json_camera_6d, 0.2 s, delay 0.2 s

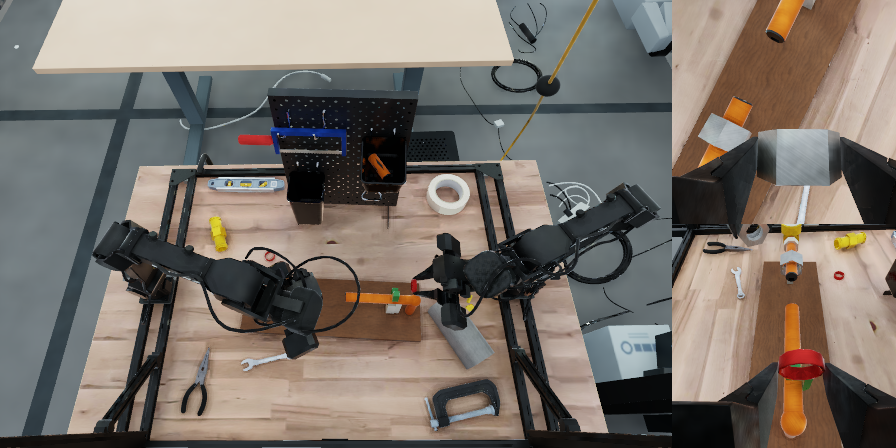R 174 130 834, -77 24 59, 6 -90 44, 28. L -70 189 843, 36 31 88, 38 81 -44, 48. Camera 1029, -3 -45 -89
{"right": {"position": [0.174, 0.130, 0.834], "rotation": [-0.635, -0.375, -0.675, 0.059, -0.895, 0.442], "gripper": 0.028}, "left": {"position": [-0.070, 0.189, 0.843], "rotation": [0.852, -0.494, -0.174, 0.380, 0.812, -0.443], "gripper": 0.048}}

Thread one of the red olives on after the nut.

{"right": {"position": [0.174, 0.130, 0.834], "rotation": [-0.635, -0.376, -0.675, 0.059, -0.895, 0.443], "gripper": 0.016}, "left": {"position": [-0.054, 0.178, 0.858], "rotation": [0.878, -0.413, -0.243, 0.268, 0.844, -0.464], "gripper": 0.029}}
